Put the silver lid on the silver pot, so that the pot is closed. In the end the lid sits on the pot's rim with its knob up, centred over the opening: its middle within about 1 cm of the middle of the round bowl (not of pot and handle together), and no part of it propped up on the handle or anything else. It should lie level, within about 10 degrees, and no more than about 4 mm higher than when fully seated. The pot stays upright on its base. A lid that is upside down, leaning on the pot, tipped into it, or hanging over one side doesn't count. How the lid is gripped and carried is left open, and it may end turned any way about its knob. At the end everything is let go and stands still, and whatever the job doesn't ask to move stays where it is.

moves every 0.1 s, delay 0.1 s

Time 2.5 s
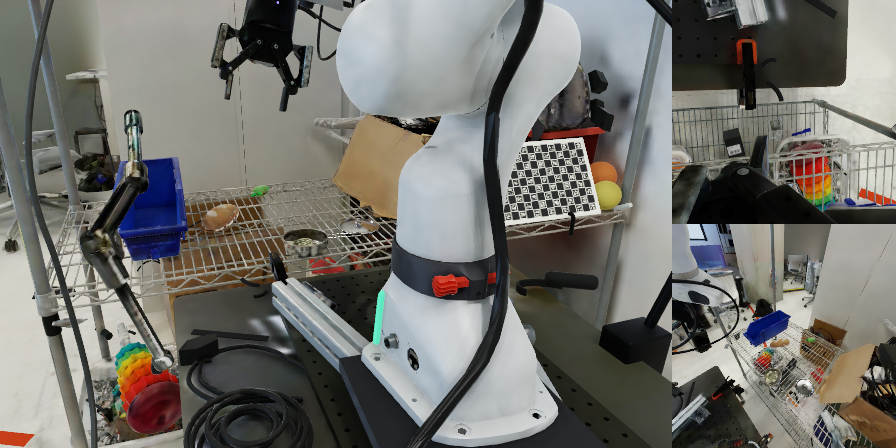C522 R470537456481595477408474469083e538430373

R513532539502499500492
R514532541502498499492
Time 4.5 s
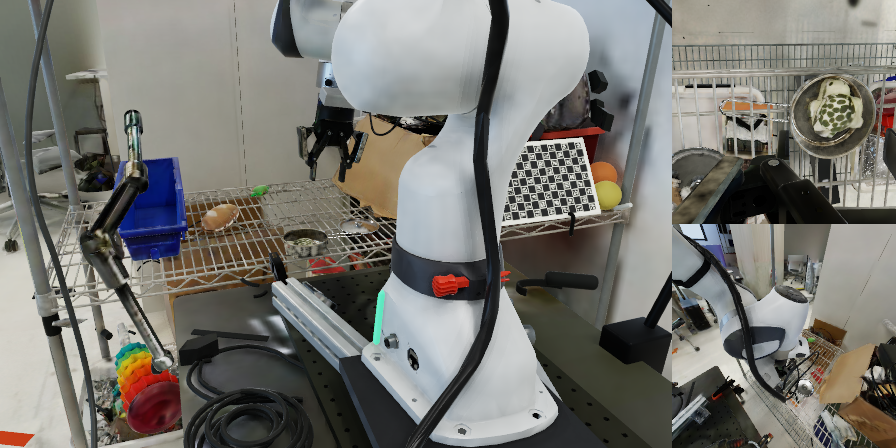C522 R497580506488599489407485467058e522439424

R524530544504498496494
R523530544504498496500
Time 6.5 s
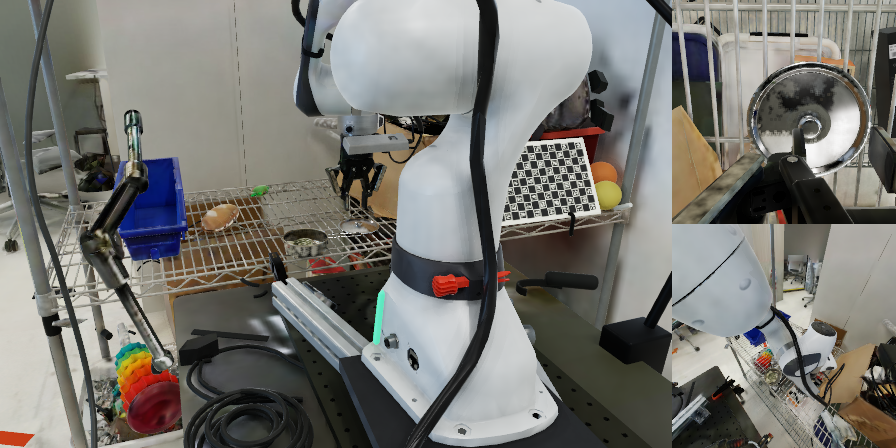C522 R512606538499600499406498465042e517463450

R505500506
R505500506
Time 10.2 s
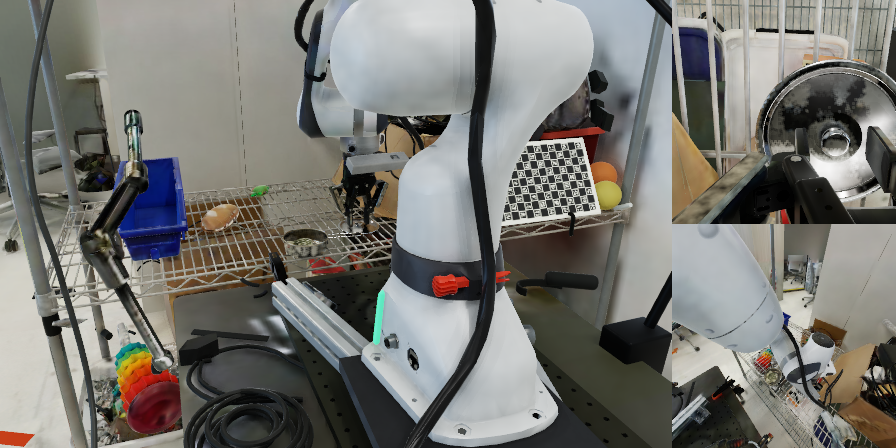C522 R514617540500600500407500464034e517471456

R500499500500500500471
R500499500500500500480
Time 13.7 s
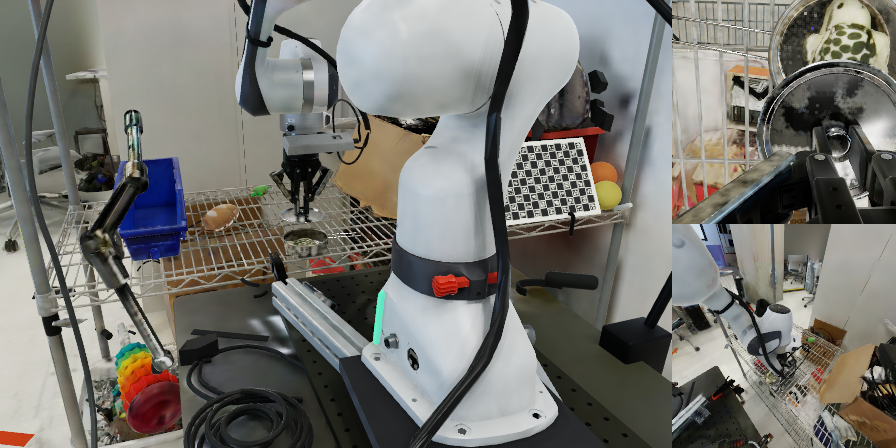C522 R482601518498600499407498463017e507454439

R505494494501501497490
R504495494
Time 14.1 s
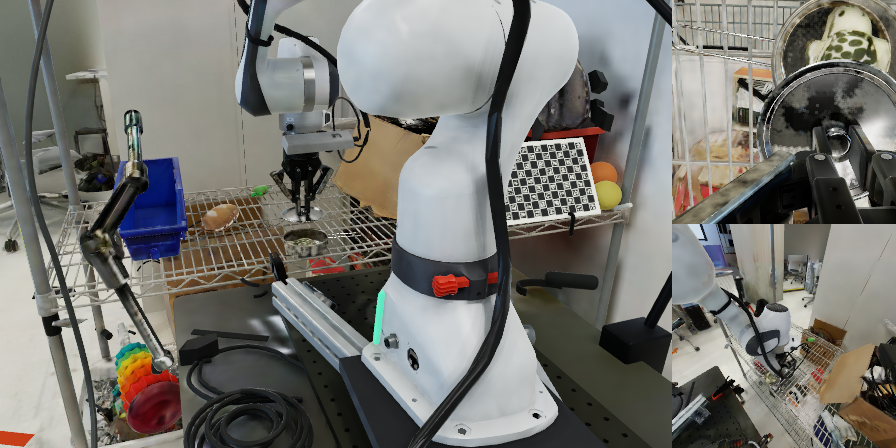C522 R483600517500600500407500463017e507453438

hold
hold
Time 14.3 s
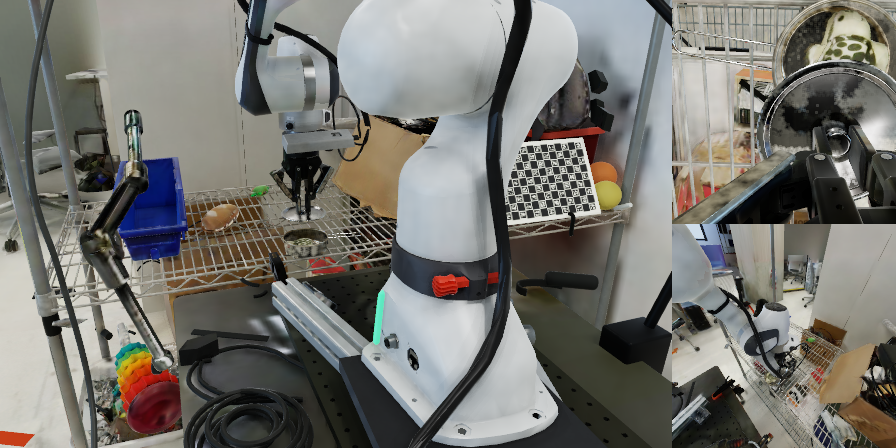C522 R483599517500600500407500463017e507452437

hold
hold
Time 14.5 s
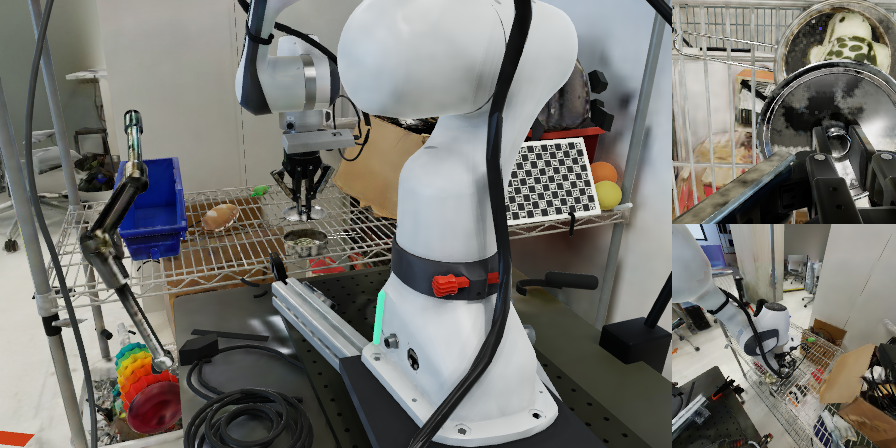C522 R483599517501600500407501464017e507452437

hold
hold
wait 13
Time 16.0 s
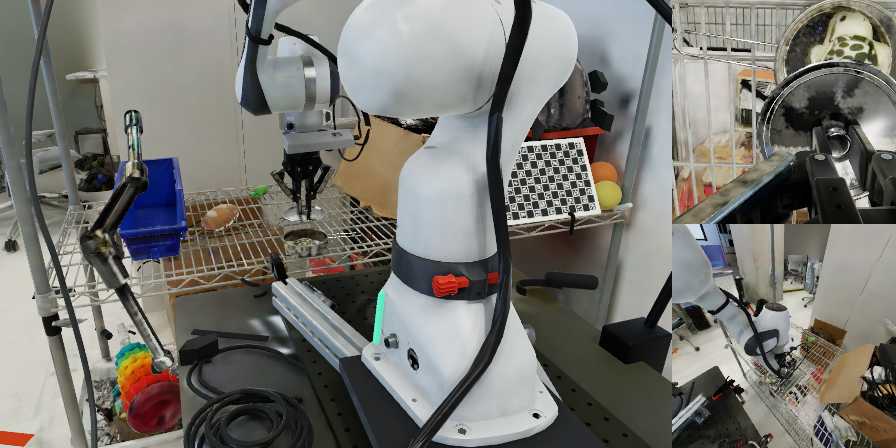C522 R483599517501600500407501464017e507452437

hold
hold
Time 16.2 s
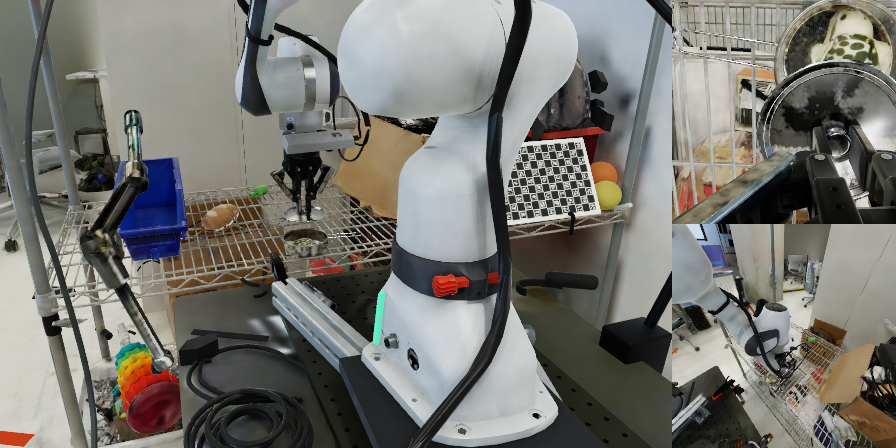C522 R483600517501600500407501464017e507452437

hold
R501501488
R502502478
R503502477
R503505476
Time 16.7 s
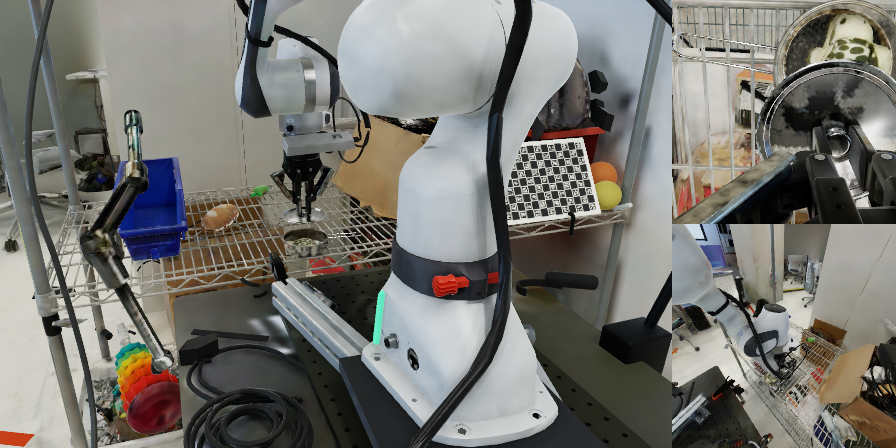C522 R484601516501600500407501463017e506452437

R502506478
R502507480
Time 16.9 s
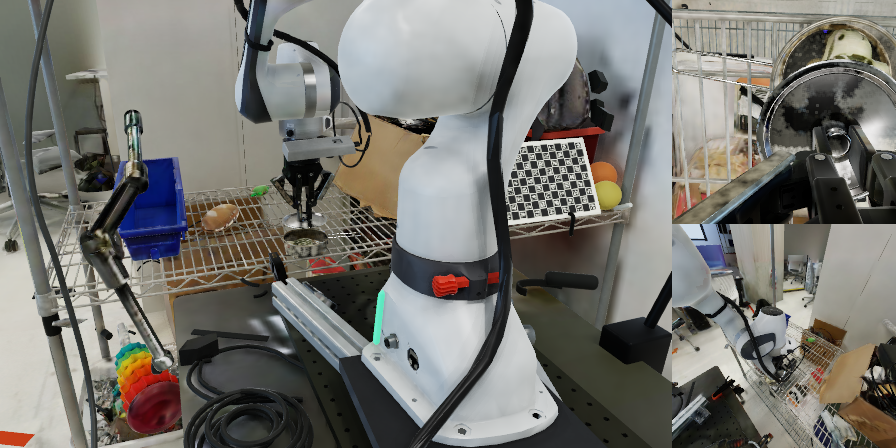C522 R484602513501600500407501463017e506452437

R501507482
R501506484
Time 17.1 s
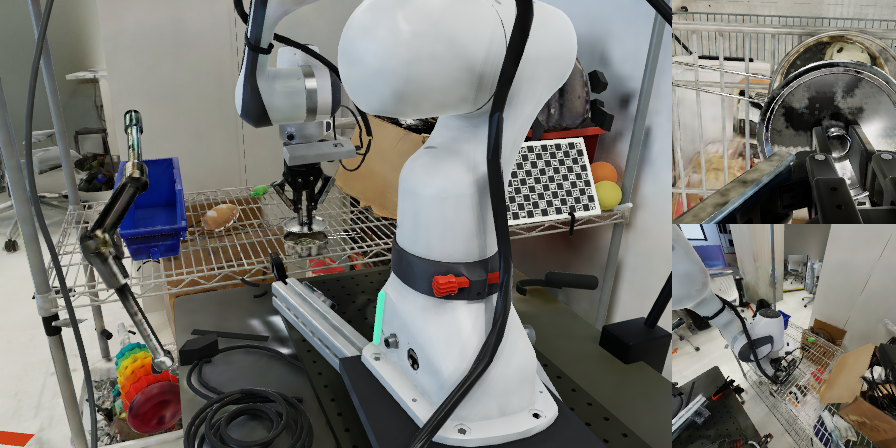C522 R484604511501600500407501462017e506452437

R500507488
R500508491
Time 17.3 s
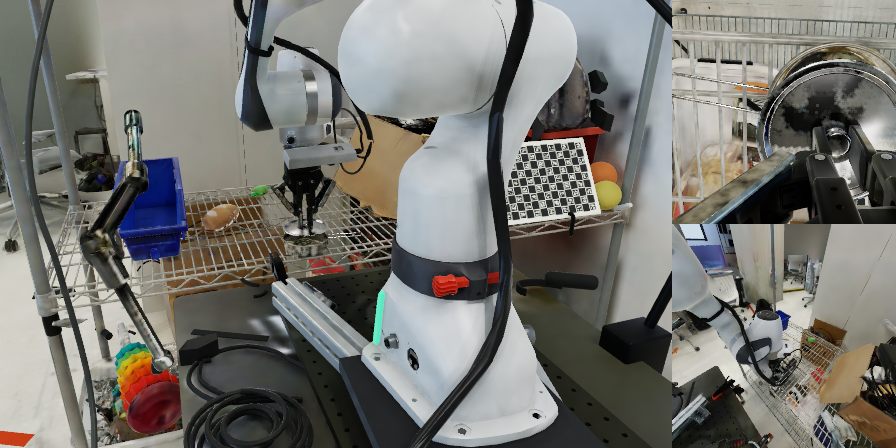C522 R484605510501600500407501462017e506453437

R500509493
R500510494
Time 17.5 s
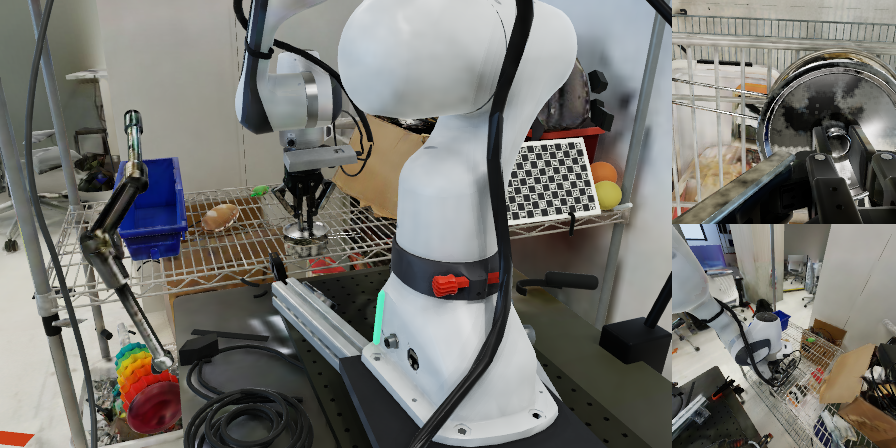C522 R485606509502600500408502462017e505453437

R499507495
R499504495
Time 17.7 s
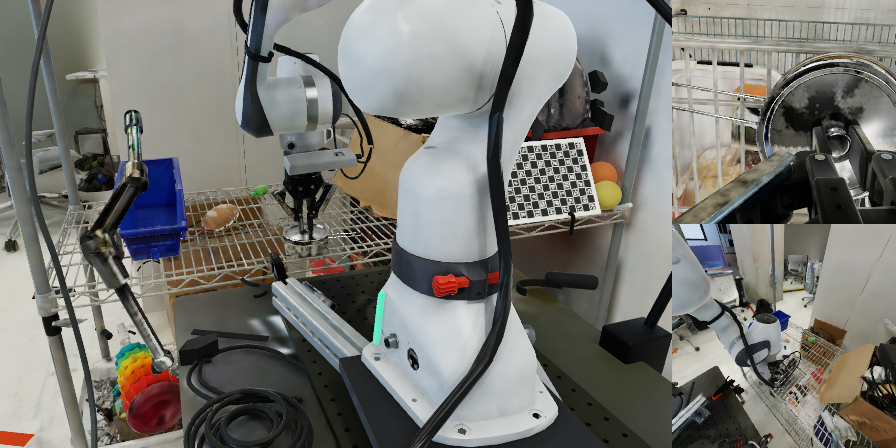C522 R485607509502600500408502462017e505454438

R499502496499502502490
R499500497499502502490
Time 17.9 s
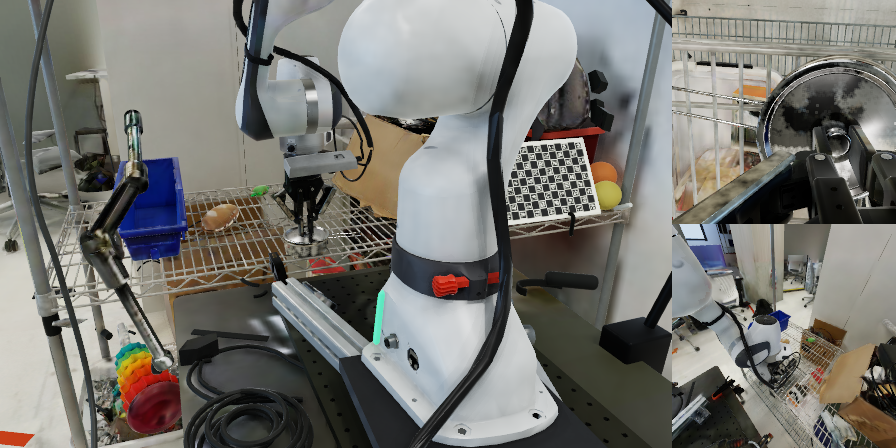C522 R485608508502600500408502462017e505454438

R499499497499502502490
R499499497499502502490
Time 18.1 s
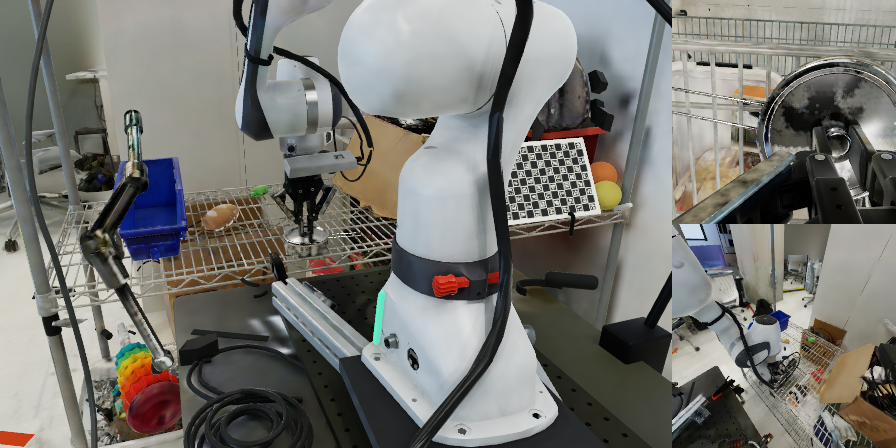C522 R485608508502600500408502462017e505454438

R499499497
R500499498
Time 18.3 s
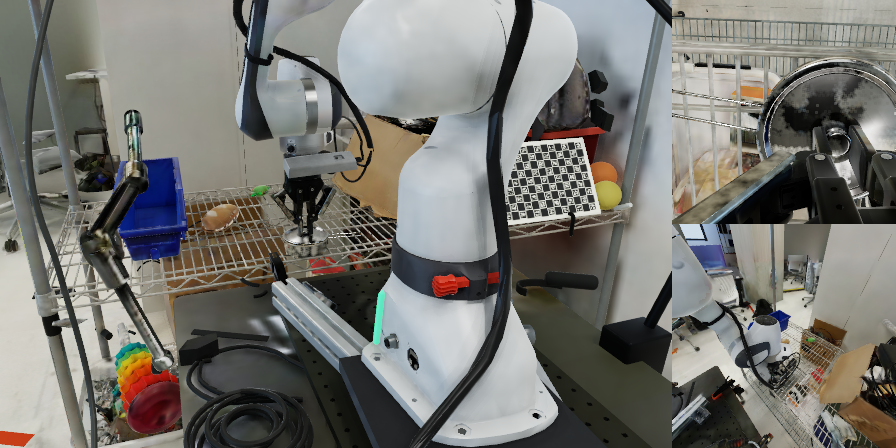C522 R484608508501600500407501463017e505454439

R500499498
R501499498
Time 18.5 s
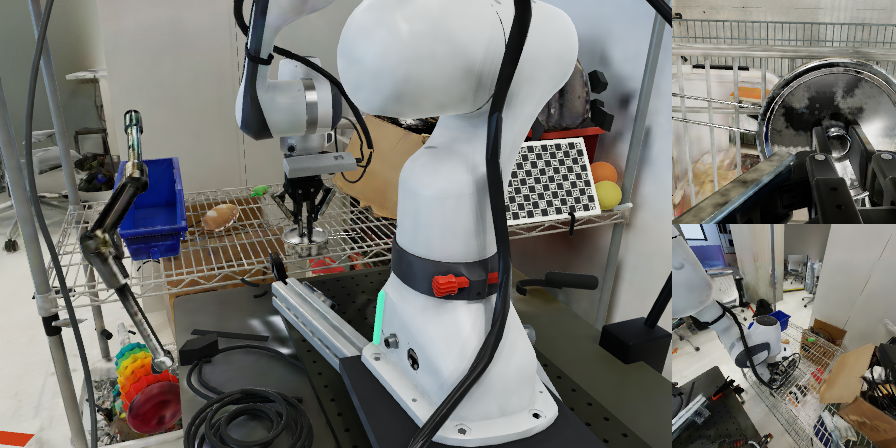C522 R484609508500600500407500464017e505454439

R500499498
R500499498
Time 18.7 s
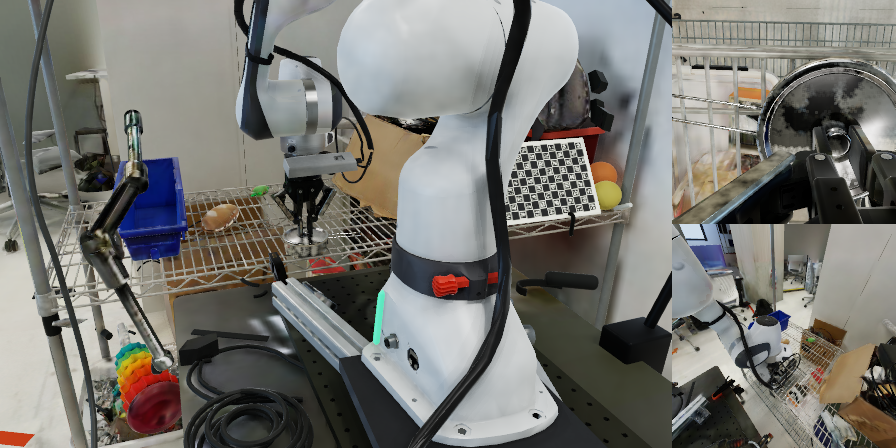C522 R484609508500600500407500464017e506454439

R500499498
R501498499
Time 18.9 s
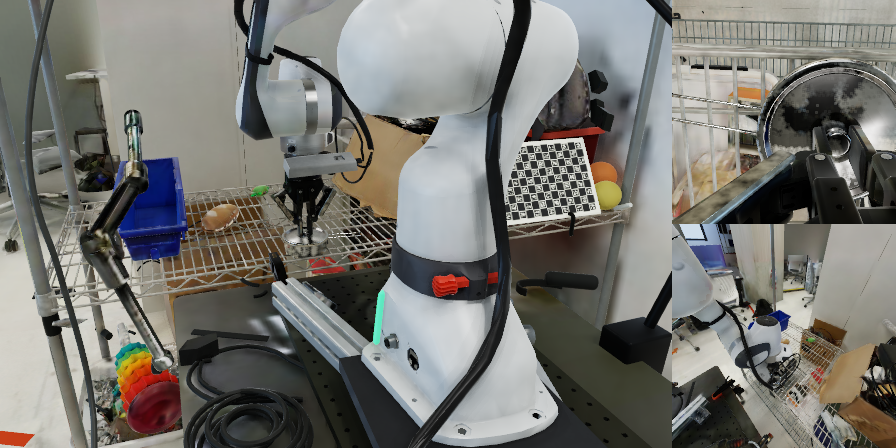C522 R484609508500600500407500464017e506454439

R501498499
R501498499
R501498499
R501498500
R500498500
hold
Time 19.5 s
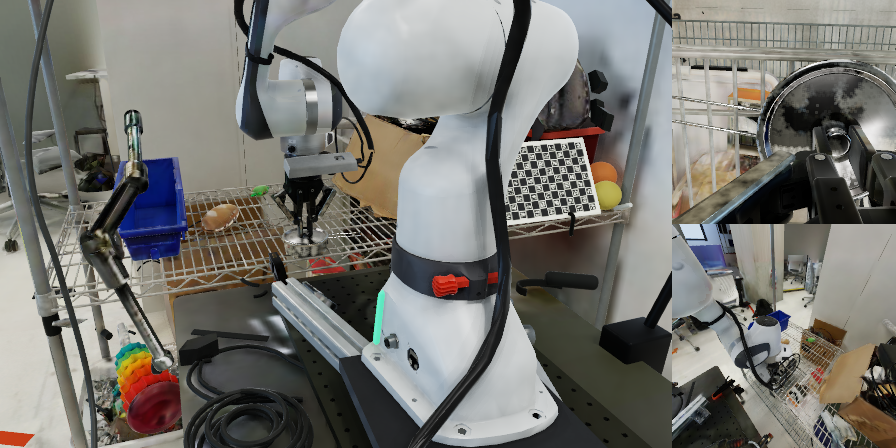C522 R484609508500600499407500463017e506454439

hold
hold
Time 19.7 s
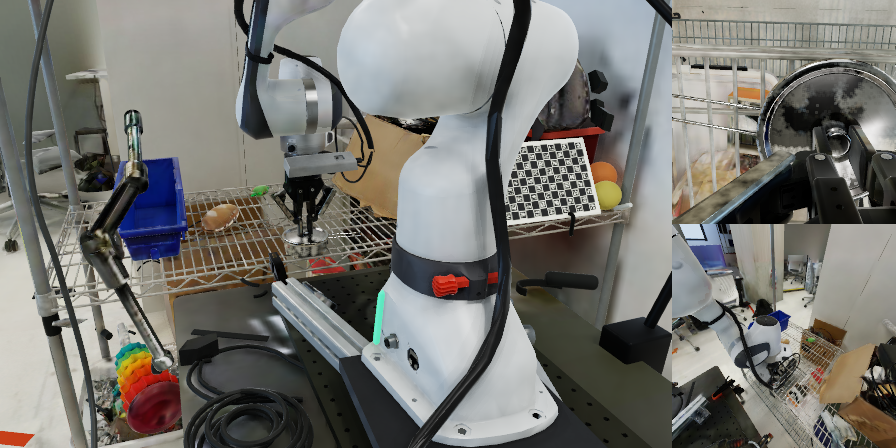C522 R484608508500600500407500463017e506454439

hold
hold
R501500500500501500514
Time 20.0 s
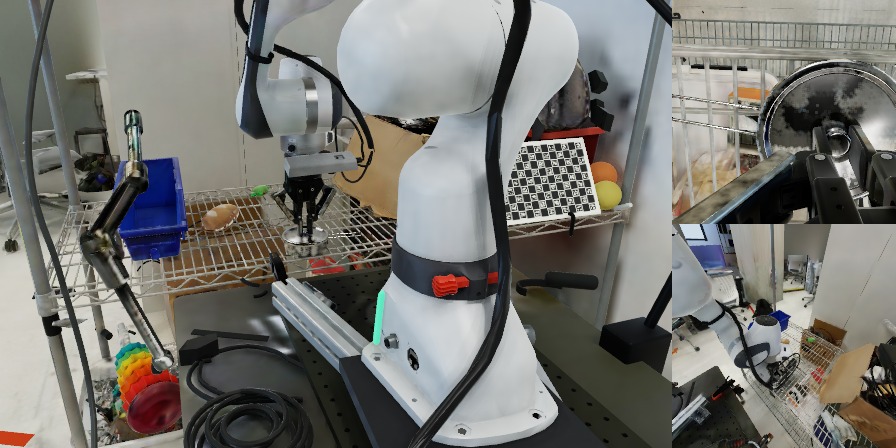C522 R484608508500600500407500463017e506454438

R501500500500501500512
R500500500500500500512
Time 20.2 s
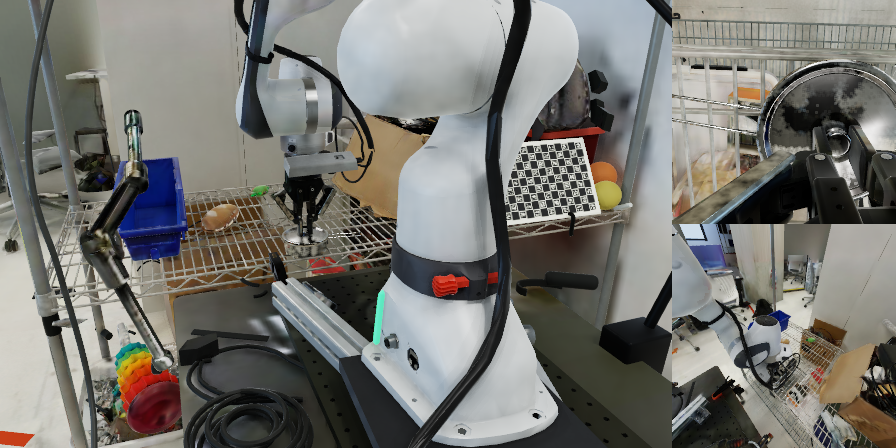C522 R484608508500600500407500463021e506454438

R500500500500500500505
hold
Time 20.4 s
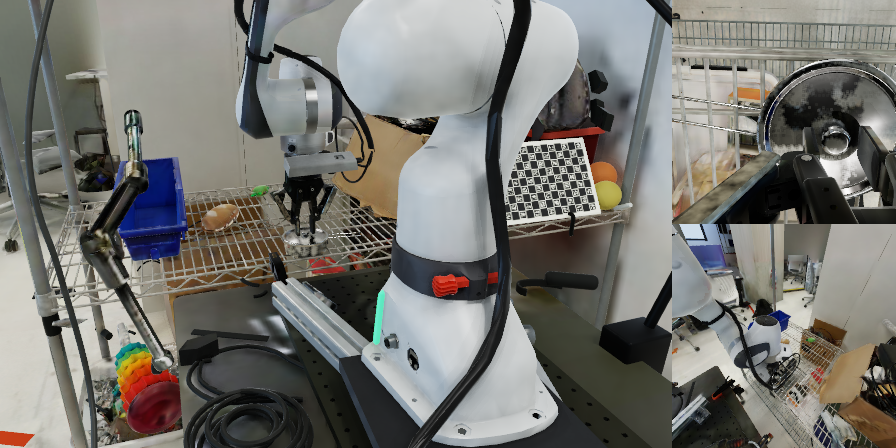C522 R484608508500600500407500464029e506454438

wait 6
R500493500500500500509
R500485500500500500509
